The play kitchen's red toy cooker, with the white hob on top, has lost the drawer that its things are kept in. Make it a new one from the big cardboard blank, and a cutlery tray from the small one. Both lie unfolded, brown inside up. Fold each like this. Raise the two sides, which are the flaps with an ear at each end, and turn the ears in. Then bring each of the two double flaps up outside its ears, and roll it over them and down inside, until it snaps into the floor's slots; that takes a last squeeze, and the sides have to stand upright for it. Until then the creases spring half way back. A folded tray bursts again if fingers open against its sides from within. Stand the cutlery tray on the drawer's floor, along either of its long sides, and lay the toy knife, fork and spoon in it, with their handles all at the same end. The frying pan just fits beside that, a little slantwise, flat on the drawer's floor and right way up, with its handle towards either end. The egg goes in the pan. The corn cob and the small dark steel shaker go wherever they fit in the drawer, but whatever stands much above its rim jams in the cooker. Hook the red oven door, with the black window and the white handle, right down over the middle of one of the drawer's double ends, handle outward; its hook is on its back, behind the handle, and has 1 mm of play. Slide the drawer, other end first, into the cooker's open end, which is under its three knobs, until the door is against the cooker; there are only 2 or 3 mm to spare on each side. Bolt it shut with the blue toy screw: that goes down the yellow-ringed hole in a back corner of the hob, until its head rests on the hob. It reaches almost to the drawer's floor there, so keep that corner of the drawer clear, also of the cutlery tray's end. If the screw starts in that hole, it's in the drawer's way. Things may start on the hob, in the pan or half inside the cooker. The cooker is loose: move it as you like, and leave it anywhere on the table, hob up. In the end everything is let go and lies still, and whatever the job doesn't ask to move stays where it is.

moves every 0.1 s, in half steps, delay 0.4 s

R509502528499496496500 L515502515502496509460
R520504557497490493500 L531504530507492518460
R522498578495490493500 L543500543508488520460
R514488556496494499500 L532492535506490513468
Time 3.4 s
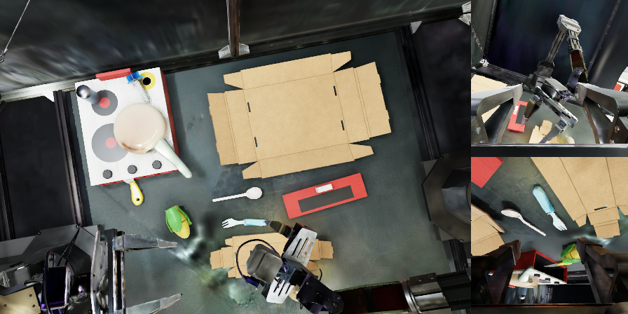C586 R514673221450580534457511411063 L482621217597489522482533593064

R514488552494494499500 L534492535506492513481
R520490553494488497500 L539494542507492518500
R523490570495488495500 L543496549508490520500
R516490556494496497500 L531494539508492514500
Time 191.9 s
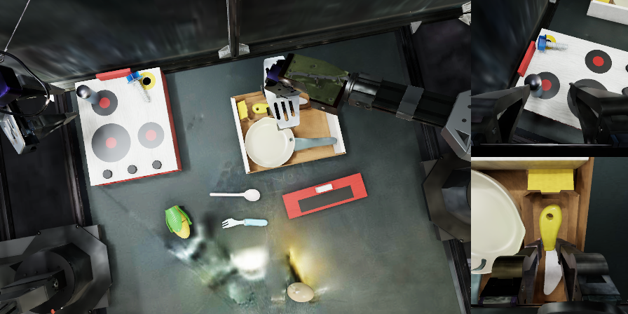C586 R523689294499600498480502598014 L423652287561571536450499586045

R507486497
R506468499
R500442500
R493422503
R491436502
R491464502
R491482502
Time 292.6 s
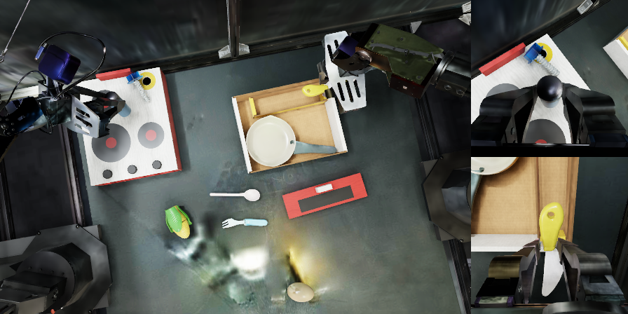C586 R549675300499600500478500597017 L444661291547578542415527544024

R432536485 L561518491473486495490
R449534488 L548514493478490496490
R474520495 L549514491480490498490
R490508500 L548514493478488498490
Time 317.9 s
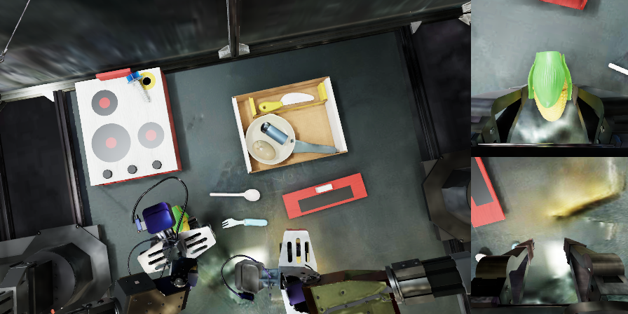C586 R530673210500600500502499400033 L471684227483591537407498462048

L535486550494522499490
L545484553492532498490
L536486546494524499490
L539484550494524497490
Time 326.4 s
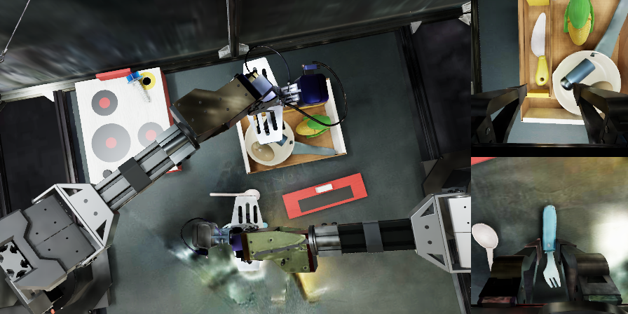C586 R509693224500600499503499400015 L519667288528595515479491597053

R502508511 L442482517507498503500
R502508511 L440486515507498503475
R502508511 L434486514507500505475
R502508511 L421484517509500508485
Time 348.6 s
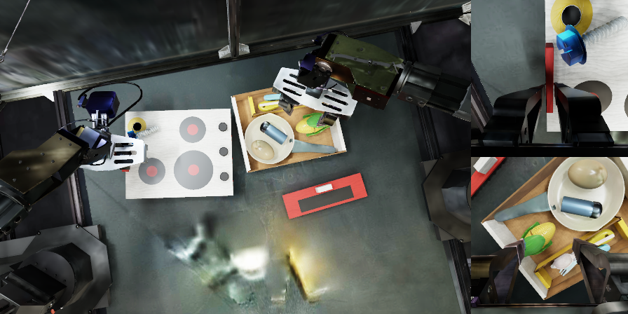C586 R539669283506598481406512532054 L442676261500600499400500495008

R506494469489488502500 L501498504504494501493
R505492474491490502500 L499498506
R505492474491490502500 L497498506
R505492474493490503500 L499500506
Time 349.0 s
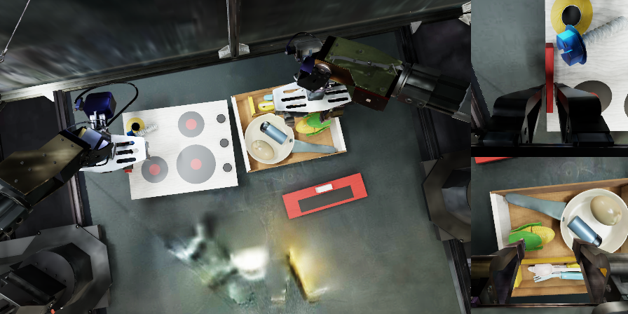C586 R540669280507597476401504486054 L443676260500600499401500486008

R505494476493490503500 L499500506
R505494476493490503500 L497500504
R505494476493492503500 L498500502502498500493
R504494478493492503500
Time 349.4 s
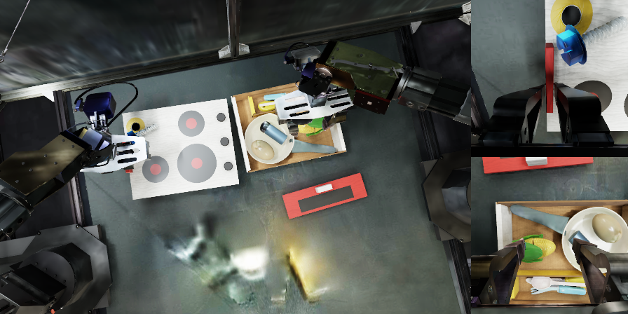C586 R541669276509595471402503479054 L444676260500600499401500485008

R501494482495494503500
R500492488
R498492491
R497492495
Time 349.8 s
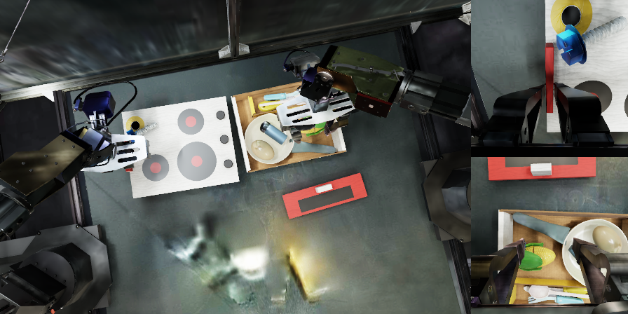C586 R542669273510594468403502475054 L444676261500600500401500484008

R497494495
R497494495
R499496496
R498496498
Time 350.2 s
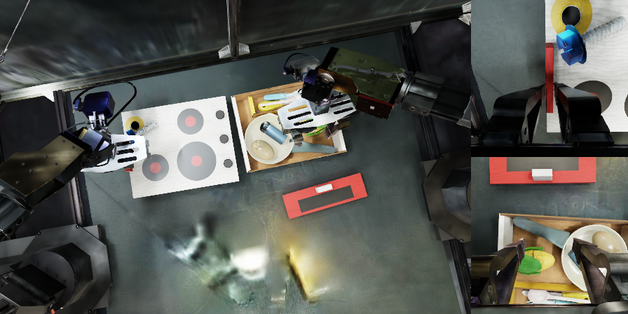C586 R543669272510594467404501473054 L443676261500600500401500484008

hold
hold
hold
R511508474
R522516447
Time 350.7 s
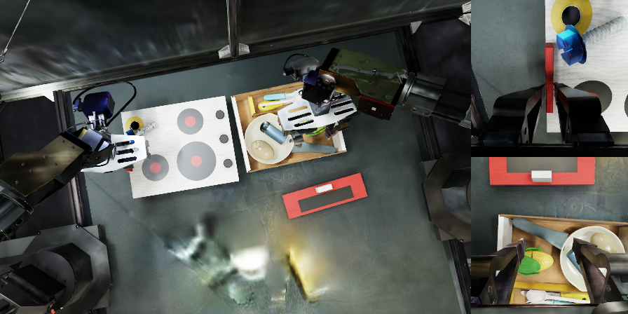C586 R543669271509594467404500473054 L443676261500600500401500484008

R525520432
R526524428
R530526428
R530526430
R529538436
R525550442
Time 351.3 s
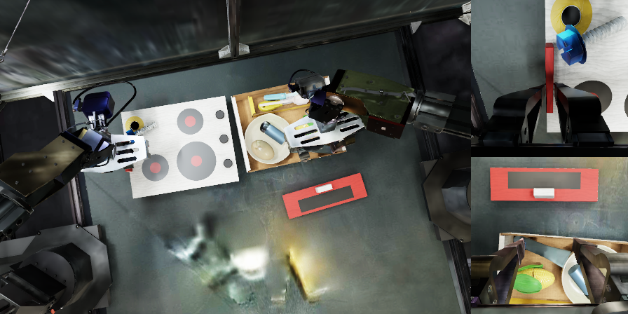C586 R546671262509594467404499471054 L443676261500600500401500484008

R521552453
R513548474
R508546489
R504544501
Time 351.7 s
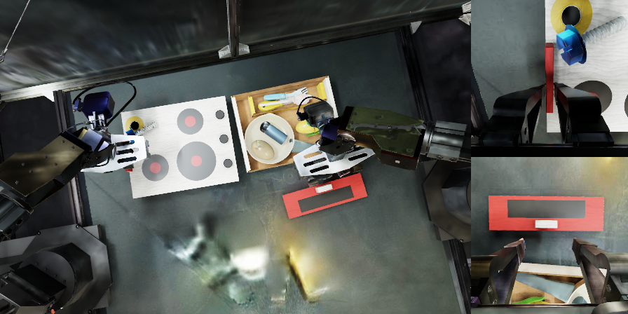C586 R551675250509594467404499471054 L443676261500600500401500484008

R506544501
R506536499
R506530501
R508524500499500494493
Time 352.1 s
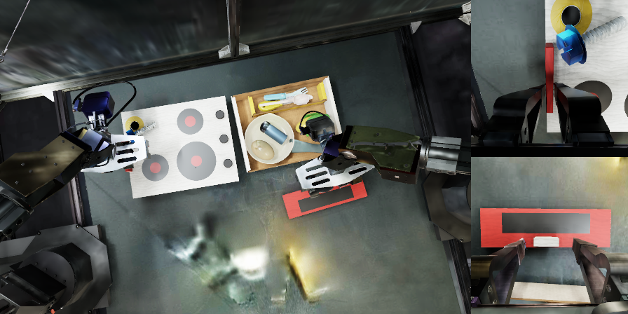C586 R552682245508594467404498472054 L443676261500600500401500484008

R508520500499500494493
R508518500499500496495
R506516499
R506516501
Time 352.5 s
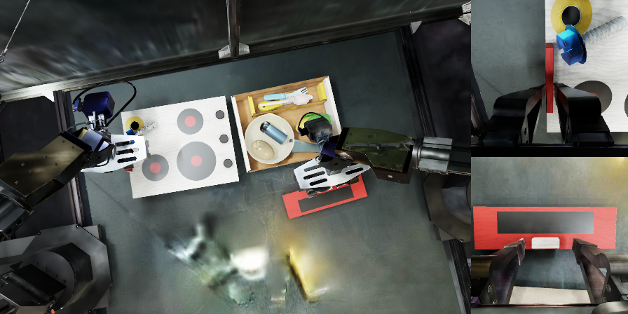C586 R552685245508594467404498472053 L443676261500600500401500484008

R506512501
R504506501500502498460
R502504502500502498460
R500502502500502500467
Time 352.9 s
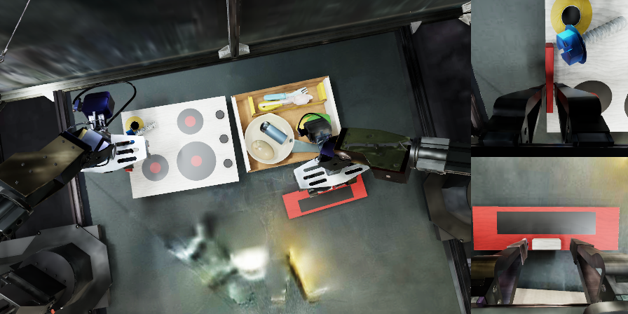C586 R553686245508594467404499472048 L443676261500600500401500484008

R500502502500502500468
R500502502500500500468
hold
hold
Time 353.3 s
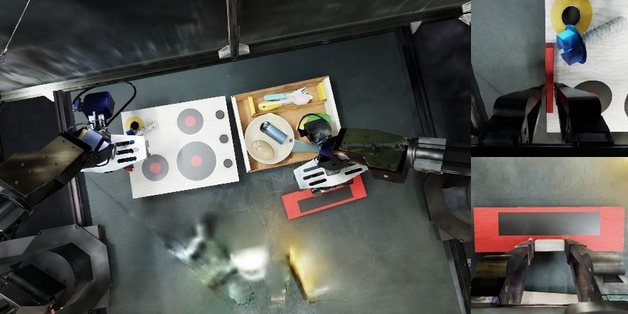C586 R553687245509594467404500472033 L443676261500600500401500484008

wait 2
R500494502
R500486502
R500472500
R498462502
R493464503
R489474504
R489480504
